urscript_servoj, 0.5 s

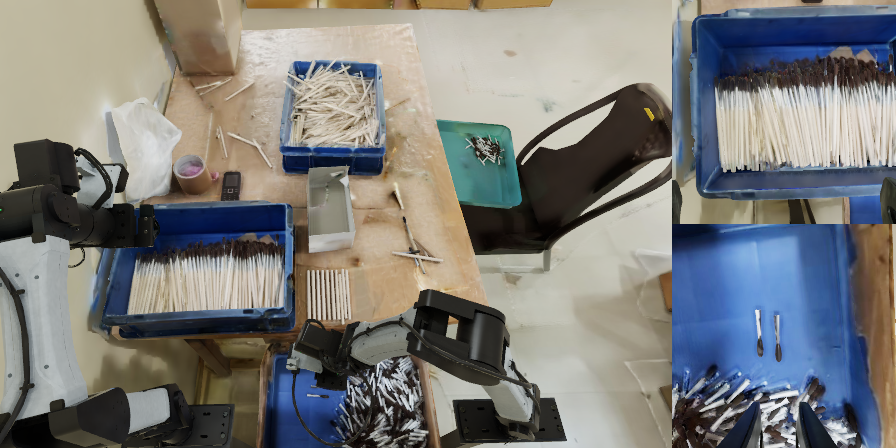R joints 71 122 60 -13 -3 -12, 120 42 -36, 4 26 -97, 99 -12 1, 19. L joints 13 76 98 -84 6 11, 270 376 355, 48 0 -88, 2 -100 1, 98. Camera -112 26 950, 55 -2 -84, -2 -100 1
servoj([1.2366, 2.1290, 1.0468, -0.2258, -0.0466, -0.2097]) # right
rq_move(206) # right
servoj([0.2309, 1.3307, 1.7185, -1.4731, 0.1088, 0.1855]) # left
rq_move(0) # left

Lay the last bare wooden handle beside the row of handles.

servoj([0.9328, 1.7876, 1.1092, -0.7570, -0.0853, -0.4992]) # right
rq_move(207) # right
